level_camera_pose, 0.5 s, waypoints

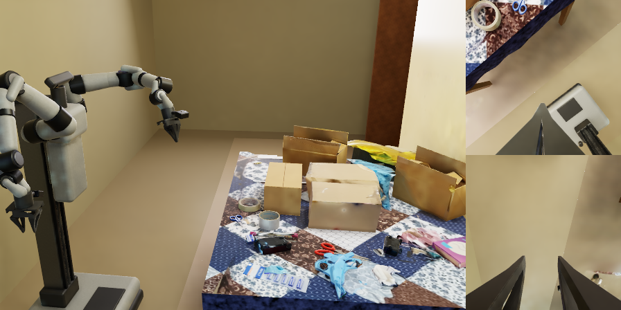R -692 755 1332, 0 100 0, 100 0 1, 35. L -236 576 1764, 27 93 -27, -71 0 -70, 0. Base. Camera 878, 0 34 94, 100 0 0
R327689583500600500600500501035 L441644691527593473429500430000 B500500500

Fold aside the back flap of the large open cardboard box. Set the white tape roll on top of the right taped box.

R327689583500600500600500501036 B525506508
